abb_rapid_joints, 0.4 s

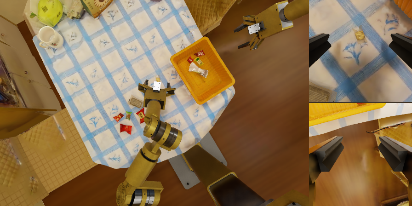R joints -5 48 26 -66 74 100 -42, 560 -361 171, 15 7 -99, 96 -23 13, 59. L joints 29 101 -43 -55 -24 79 -23, 588 24 57, 39 -32 -86, -62 -78 0, 91. Camera 475 109 908, 4 -2 -100, -51 -86 0
T_ROB_R: MoveAbsJ [-5.5,48.0,26.2,-66.2,73.7,99.7,-41.6], vmax, fine, tool0;
T_ROB_R: g_MoveTo 59.0;
T_ROB_L: MoveAbsJ [29.2,101.2,-43.4,-54.7,-24.1,78.6,-22.7], vmax, fine, tool0;
T_ROB_L: g_MoveTo 91.0;

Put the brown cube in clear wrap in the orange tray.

T_ROB_R: g_MoveTo 60.0;
T_ROB_L: MoveAbsJ [29.1,101.5,-43.2,-53.5,-24.1,77.7,-22.5], vmax, fine, tool0;
T_ROB_L: g_MoveTo 50.9;
